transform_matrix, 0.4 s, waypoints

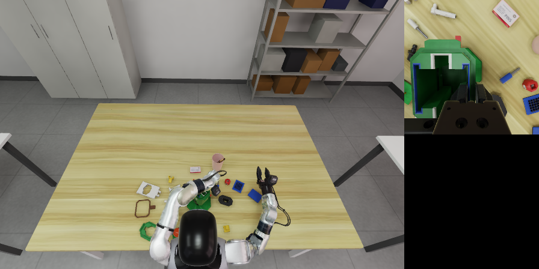R 375 -321 260, 100 2 8, -4 94 34, 40. L 326 -32 162, 20 19 -96, 72 -69 2, 11. Camera -130 5 1116, 65 -2 -76, 0 -100 3
right matrix: 0.074 -0.044 0.996 0.375 0.340 0.940 0.016 -0.321 -0.937 0.338 0.085 0.260; gripper: 0.040
left matrix: 0.661 0.724 0.199 0.326 0.700 -0.690 0.186 -0.032 0.272 0.016 -0.962 0.162; gripper: 0.011

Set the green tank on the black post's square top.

right matrix: 0.066 -0.041 0.997 0.375 0.338 0.941 0.016 -0.319 -0.939 0.336 0.076 0.258
left matrix: 0.661 0.724 0.195 0.326 0.700 -0.689 0.187 -0.033 0.270 0.013 -0.963 0.165; gripper: 0.024
